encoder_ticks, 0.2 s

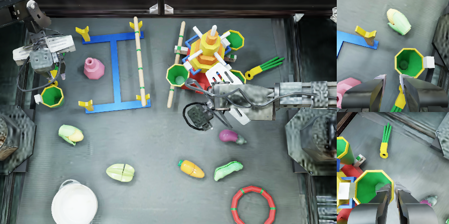R joints -6 0 20 -21 90 -34, 108 -211 159, 35 -36 -87, -82 -56 -10, 3. L joints 58 -1 32 -19 81 132, 164 288 101, -48 -8 -87, -34 93 11, 19. Camera -151 -21 908, 26 0 -97, 0 -100 0
1978,2046,2276,1805,3068,1662,3,2712,2042,2413,1836,2974,3554,19

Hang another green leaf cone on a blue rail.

1986,2056,2263,1790,3074,1669,0,2710,2046,2424,1835,2982,3556,20
